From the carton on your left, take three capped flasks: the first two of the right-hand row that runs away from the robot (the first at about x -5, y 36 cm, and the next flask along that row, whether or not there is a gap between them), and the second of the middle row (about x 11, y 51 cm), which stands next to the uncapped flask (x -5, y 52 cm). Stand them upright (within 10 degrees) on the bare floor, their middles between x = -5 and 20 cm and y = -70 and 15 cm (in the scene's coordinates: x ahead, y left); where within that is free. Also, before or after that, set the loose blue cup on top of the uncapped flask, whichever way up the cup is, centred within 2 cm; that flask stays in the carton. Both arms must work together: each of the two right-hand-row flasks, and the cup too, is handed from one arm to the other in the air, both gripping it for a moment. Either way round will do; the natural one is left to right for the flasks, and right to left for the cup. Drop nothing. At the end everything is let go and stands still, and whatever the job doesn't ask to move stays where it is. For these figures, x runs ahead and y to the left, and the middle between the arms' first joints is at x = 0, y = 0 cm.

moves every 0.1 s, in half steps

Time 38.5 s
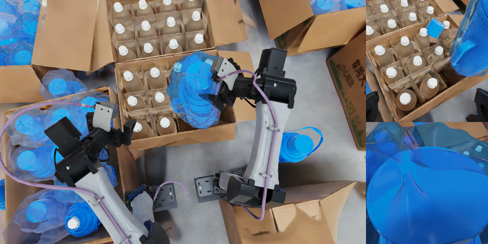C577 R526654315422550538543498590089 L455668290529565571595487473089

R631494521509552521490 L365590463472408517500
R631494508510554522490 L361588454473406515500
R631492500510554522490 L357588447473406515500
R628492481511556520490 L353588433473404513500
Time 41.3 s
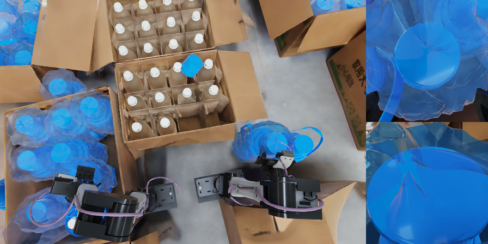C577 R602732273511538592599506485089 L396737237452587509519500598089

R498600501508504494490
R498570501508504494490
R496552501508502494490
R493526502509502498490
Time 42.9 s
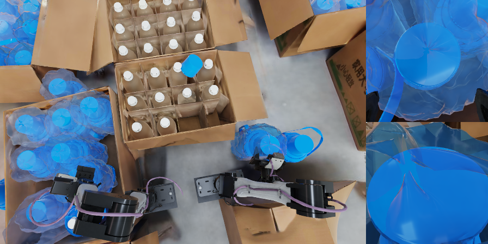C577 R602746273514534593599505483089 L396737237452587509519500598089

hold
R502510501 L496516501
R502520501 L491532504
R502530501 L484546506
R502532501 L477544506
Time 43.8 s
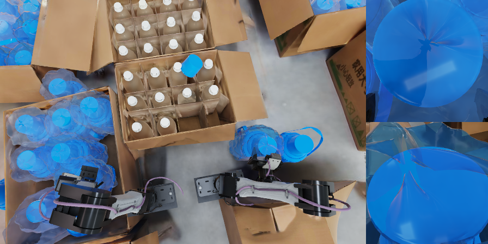C577 R602754273514534593598505483089 L394751237457590508519500598089

R502520501 L453498512503502511500
R502518501 L449494510503500511500
R500514500 L454496510502500509500
R500512500 L459498511502502507500
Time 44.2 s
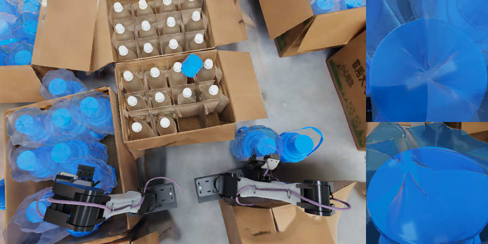C577 R602756273514534593599504483089 L389752238455589509519500598089

R500508500 L469496508500502506500
R500504500 L477494506500502506500
L482492503500502506500
L482492503500500506500
L484492504500500506500
L484492504500502506500
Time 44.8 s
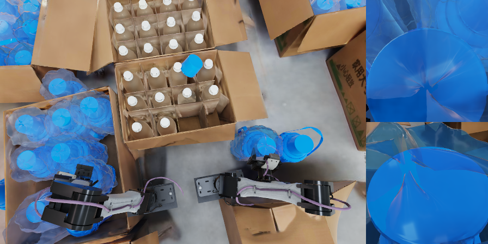C577 R602757273514534593599503483089 L388752239454589509519500598089

L485492502
L489496501
L496498501
hold
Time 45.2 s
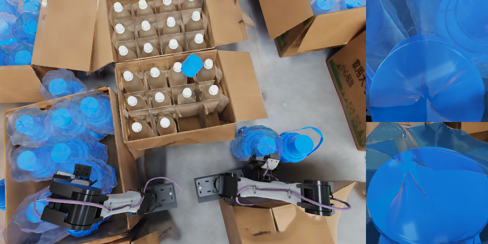C577 R602757273515534593599503483089 L386752239452587510519500598089

hold
hold
R500502500499500502514 L500500500500500500460
L500500500500500500460
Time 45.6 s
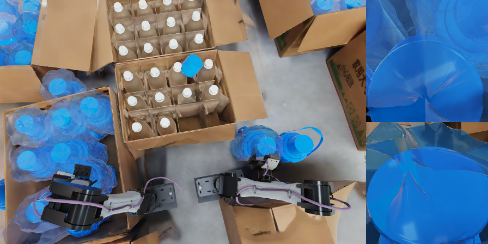C577 R602757273515534593599503483089 L386752239452587510520499598086

L501500498500500500460
R497510495493502502500 L501500498500500500460
R495518495489502503500 L501500498500500500460
R495518495489502503500
R495510488489502503500 L502476501
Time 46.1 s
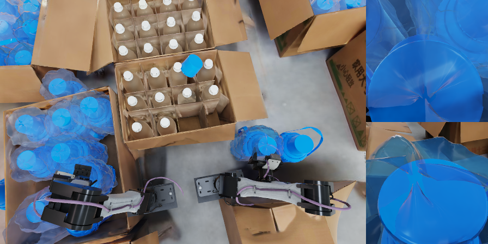C577 R603755274514529595599502485089 L386752239452587510520499598086

R494502477489502503500 L502452501
R490486464490502505500 L502404501
R488472455493500504500 L496360501
R484452462493498504500 L478324504502500509490
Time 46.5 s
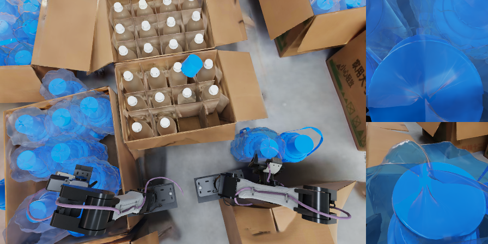C577 R603752269517531594598502482089 L391746238459591509520499598086

R476438474495494505500 L463306506504500516490
R468422501496494507500 L467306505504500516490
R467414520495494509500 L485314502503500511490
R470416539495496509500 L509326498
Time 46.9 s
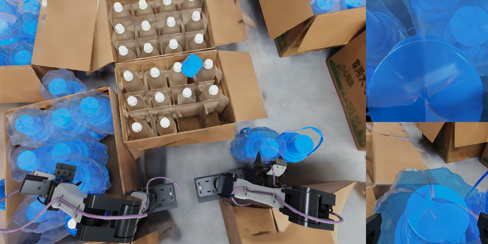C577 R601738268517531594599499483089 L385716240454588510520500598086

R474420553495498511500 L526332497
R481436565490502512500 L537330494
R490446570487508511500 L541324493
R496462578485514510500 L544318492502500509490
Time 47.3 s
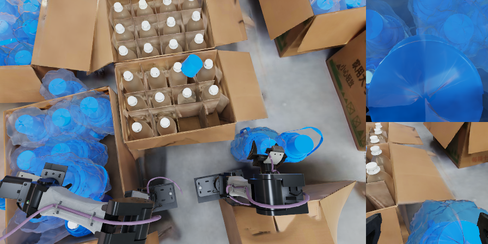C577 R592726280509534594599502490089 L390695239457590509520500598086

R508472581483520508500 L546316492503500511490
R515480585482524505500 L552320500502504513490
R522478590482528499500 L558324508504508514490
R526476591483530495500 L567332527506518516490
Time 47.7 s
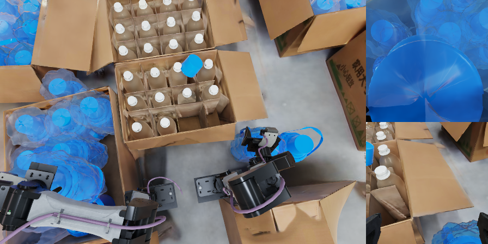C577 R586725293504543590599507492089 L394673239455589510521500598086

R524476590483532493500 L573338542507526519490
R522474590485532494500 L583352559509538521490
R525468595490532493500 L588362571510544522490
R516468596491530493500 L602388579513556520490
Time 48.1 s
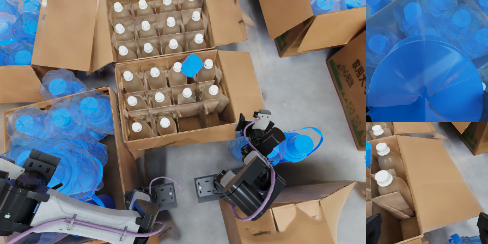C577 R580724310506552585599507489089 L406651248453586520540501591086

R507474593492528498500 L615406585513562518490
R496484588491524502500 L626436584515570515490
R488490586492522506500 L635450582515572515490
R478490585494520507500 L638456579519574514490
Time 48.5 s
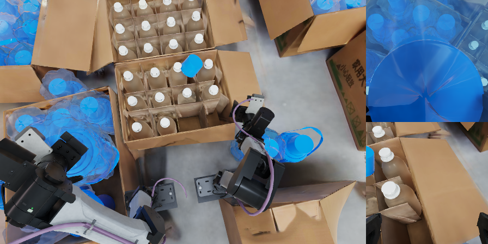C577 R574723322506557582599509487089 L423646261462586535567500574086

R469490585498518508500 L633460580519574514490
R462490581499514510500 L629466579520574510490
R458492580502514513500 L627472578520576510490
R453492578504512514500 L632482556519578507490
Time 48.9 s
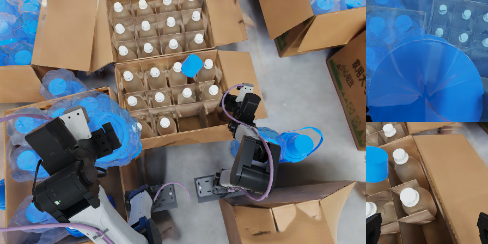C577 R561725334499562578598518487089 L448646274483585549594500534086

R446492578508510517500 L636486535521582506490
R441492577510508517500 L636492504522584504490
R438490578513506518500 L636496483522586502490
R435486583515506519500 L635502470520588502490
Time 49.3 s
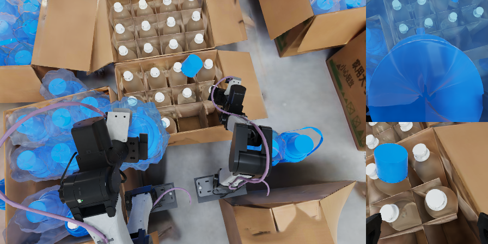C577 R548730341489565576595529489089 L469651272506587550599499489086

R433482587517506520500 L637506464519590499490
R434482591519506520500 L635516464516590496490
R436484592521506521500 L630524467513588491490
R441494591520506518500 L610544479512582489490
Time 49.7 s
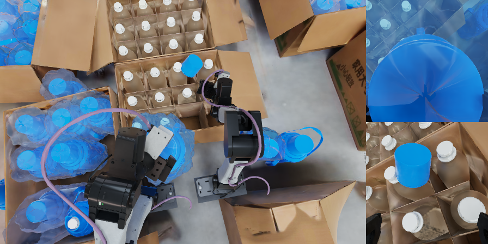C577 R535734350480563575591539491089 L489659263527589537583498444086

R444500592520506516500 L591560493510580486490
R453506593519506514500 L563582512508576486490
R460512595520506510500 L543594523508576486490
R474520592519508506500 L531602530509574484490
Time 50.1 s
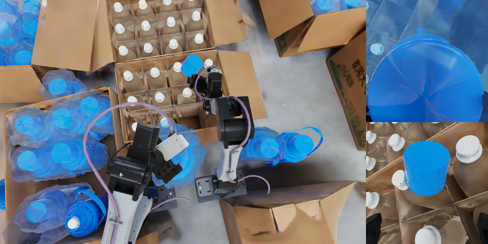C577 R527740359475561575589546492089 L496676261536591519562492422086

R483528589520508504500 L527608531507572481490
R490526580518508501500 L528610525510566478490
R496520574519508499500 L528610518511558476490
R498506564520508497500 L530610511513546477490
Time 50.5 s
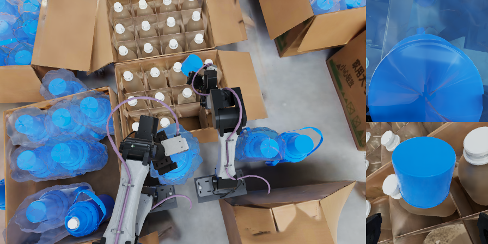C577 R524750367474560575587548492089 L495699264540592502535486407086

R498496558520508497500 L529612506513534477490
R501484546518508497500 L532614499517528478490
R504478538518508497500 L531614494517524478490
R505474533516508496500 L532598490519520478490
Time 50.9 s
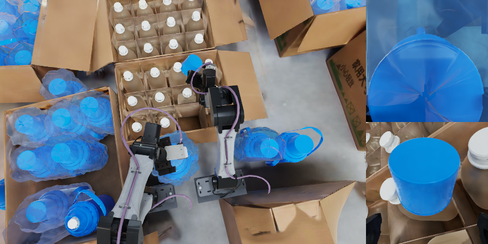C577 R523753370473559576587549493089 L495725261541591497519488402086

R508476531516508496500 L534582491519520478490
R506476531516506496500 L534554497519516478490
R506476531516506496500 L536534504519514478490
R507478527514506496500 L535508510514508479490
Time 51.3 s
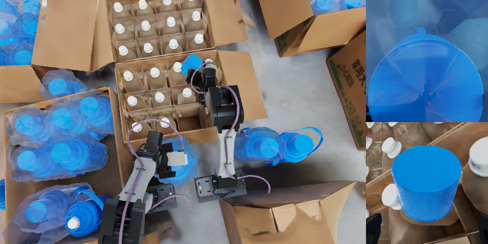C577 R523751372474557578587549493089 L495737258541591498512492401086

R505486518509506496500 L533494507510506480490
R504494509505504497500 L530484504504504480490
L528484498499502481490
L526484491497502482490
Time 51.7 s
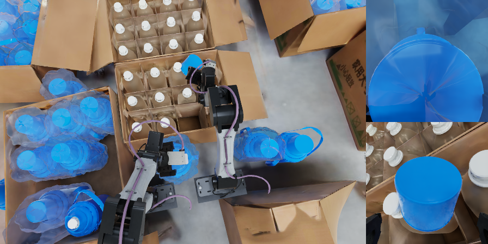C577 R523750374477554581588547493089 L496738261542591503510498401086

L524484488495502482490
L524484488495502482490
L522486490496502484490
L517488492498502487490
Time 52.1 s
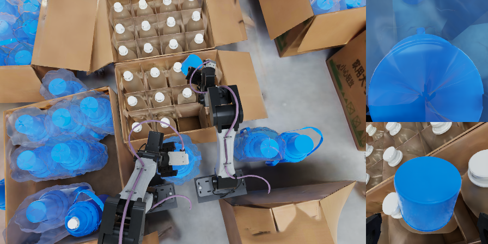C577 R523750374477554581588547493089 L498737260547588502509497400086

L512490495498502491490
L507494498
hold
hold
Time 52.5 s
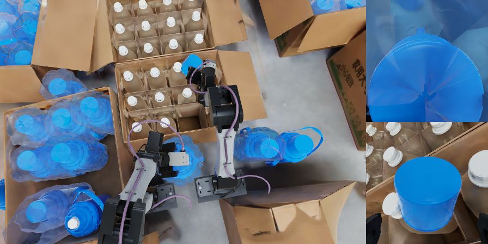C577 R523750374477554581588547493089 L500737259549587500509495400086

hold
hold
R493512509501500502500 L500514500
R487522517503500503500 L501530496
R483532524505502504500 L500546492502502501490
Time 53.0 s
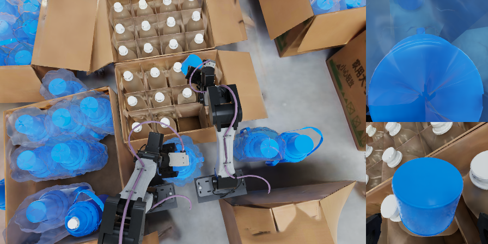C577 R523752376477553581588548493089 L500739258549587500508495400086

R478532525507502504500 L500554492
R484522527508502502500 L502552494506502502490
R489510530510504503500 L504550501508502500490
R496502530508504502500 L504546507512502501490
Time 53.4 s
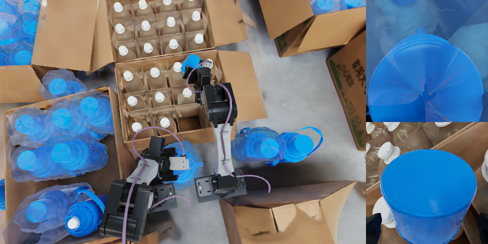C577 R520757379476552582587549494089 L500746255549587497506493400086

R498500529506504502500 L502542513512500501490
R497504524 L502536513512500501490
R498508522 L500532515510500501490
R499510512 L499526512508498502490
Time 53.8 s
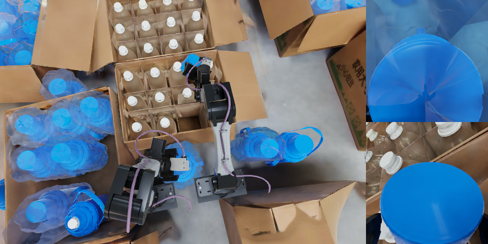C577 R519757385476549584586550495089 L500751255549587499505496400086

R499512502 L500522508506498502490
R499510496 L498514506
R499510496 L497510503
R499508496 L496508501
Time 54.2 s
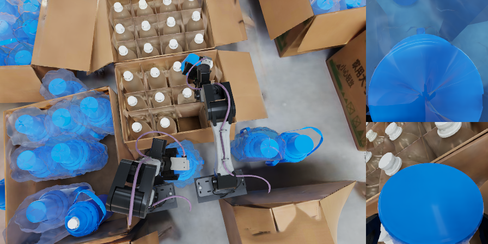C577 R519757385477549584586550495089 L501753256550587501504499400086

R499508496 L496508499
R499508496 L495508496
R499508496 L495508496
R499506498 L496506499
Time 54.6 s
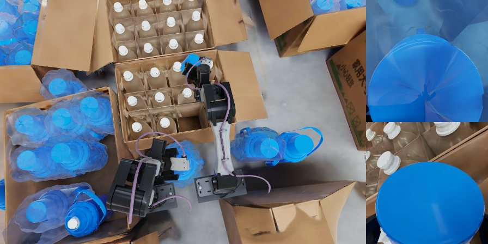C577 R519758385477550584587550494089 L501753256550587501504499400086

R499504498 L496504499
L496504499
L496504499
L496504499
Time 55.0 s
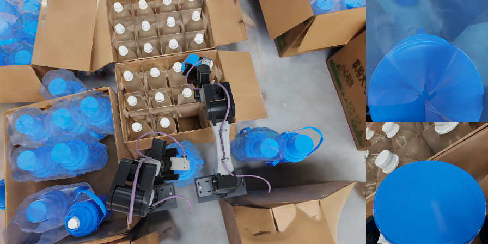C577 R519758384477550584587550494089 L501753256550587502505499400086

L496504499
L494504498
L494504498
L494504498
L494504498
R500498500500500500460 L494504498501500504514
R500498500500500500460 L494504498499500504505
R500498500500500500460 L494504500
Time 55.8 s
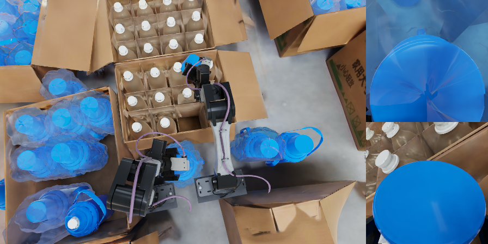C577 R519758384478550584587550494088 L501753256551586502505499400089

R500498500500500500460 L494504500
R500498500500500500460 L494502500
L494502500
R507496498 L487498501
R512494493 L483492501
R519490491 L475482501
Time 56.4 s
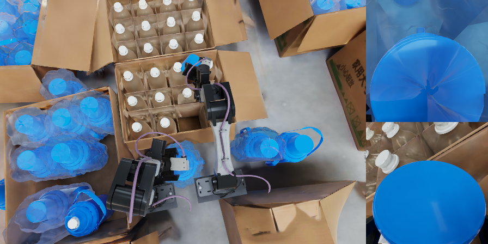C577 R519758384478550584587550494088 L500753256550587502506499400089

R524488488 L466474501
R529486487 L461462499
R529482485 L461454497
R531478486 L470434502498508501500
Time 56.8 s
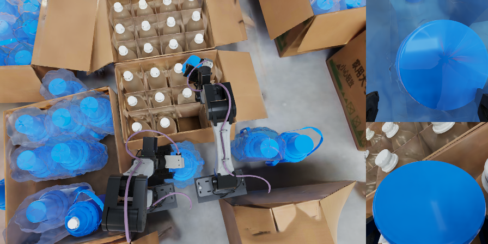C577 R521758383477550584586550494088 L495748259549587506508502400089

R532474488 L480420503494508500500
R531464492 L488412497490508499500
R526452497 L490410493485506500500
R520428497 L488412492482504497500
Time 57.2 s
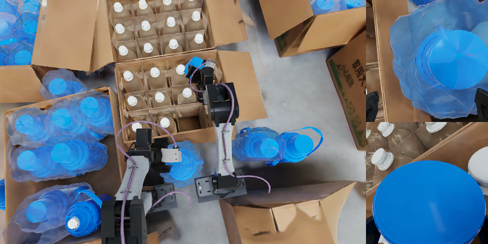C577 R524758380478552582586550492088 L492733266549587509506507400089

R515404500 L482414499483502495500
R510374501509496498490 L471420506484498491500
R510354503513496498490 L467424513487498488500
R496362478518480487490 L462434518487498482500
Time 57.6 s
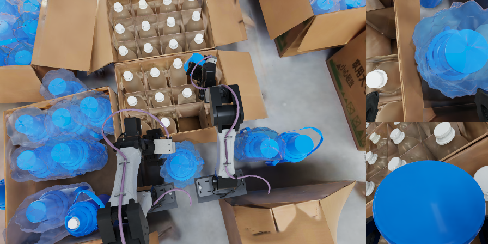C577 R524746379477552582587550493088 L487722272549587510510506401089

R482382453523466477490 L460440524490498478500
R466416430526448466490 L456444529493498475500
R452436422532438459490 L458446532495498474500
R445438422539430457490 L459448536496498472500
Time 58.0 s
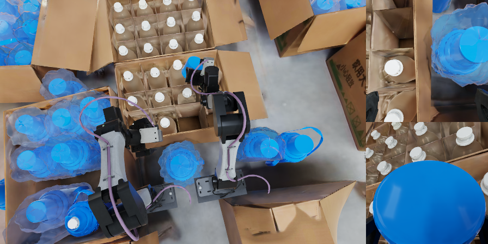C577 R519736366465551579592537516088 L475713282555583511516503401089

R438430424545426459490 L460448538498496470500
R430422424549422466490 L465450544498496470500
R429420421550420471490 L470450548498496470500
R428428417545418480490 L484456556498496472500
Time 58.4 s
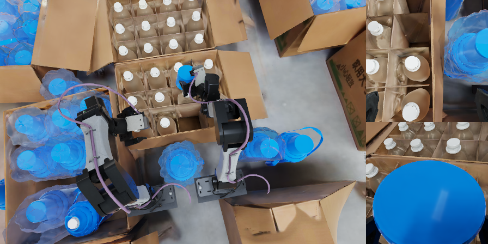C577 R512732355449548571585521548088 L467708292561578514519503402089

R430438411540418484490 L493462560497494474500
R431446407534418491490 L512474562496496478500
R431456399526420495490 L526484563493496481500
R433464393519422499490 L536490556492496483500
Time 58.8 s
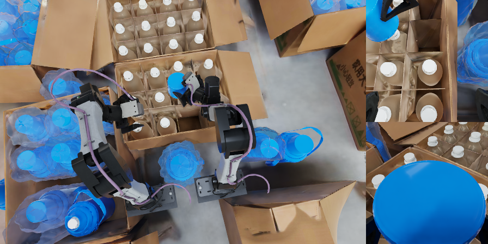C577 R501725341425542551559506580088 L464706305565574517521504402089

R436468390513422504490 L540494551492496485500
R439472387510424507490 L532494540493496488500
R443472388508424509490 L522494533495496490500
R449468400507432510490 L517494520495496490500
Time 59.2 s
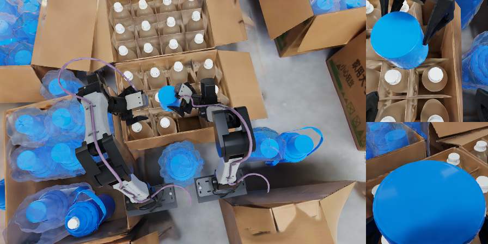C577 R493725327413541527532505595088 L468706311566573515521502402089

R456462415509438513490 L514492508496496491500
R468462430507450512490 L512492501496496491500
R475466441505460512490 L510492501496498493500
R487470459504474509490 L511492499496498493500
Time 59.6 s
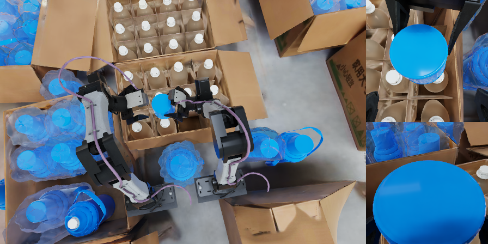C577 R486723317408539504506503600088 L468706312567573516522501402089

R494474471502484509490 L511492499496498493500
R499474483502490509490 L511494499496498493500
R499472489502492509490 L509494498497500495500
R498472493502494509490 L505498495
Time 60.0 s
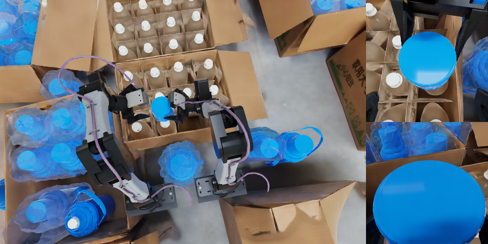C577 R486723315408538501502503600088 L469705313568571516522500403089

R497470495502494509490 L504498495
R499472498502496507490 L501500496
R500478500503496505490
R502488501
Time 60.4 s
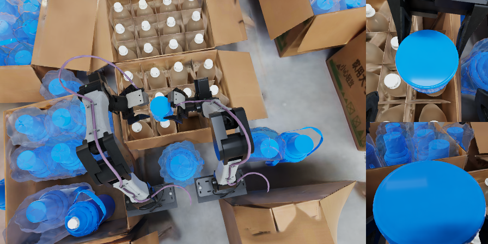C577 R485720314406535498499502600088 L469705312569571515522499403089

hold
hold
hold
hold
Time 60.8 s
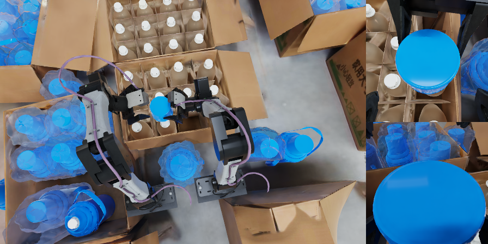C577 R485720314406535498498502600088 L469705312569571515522499403089

hold
L501518502
L503534505
L506550508
L506560508
L514554510
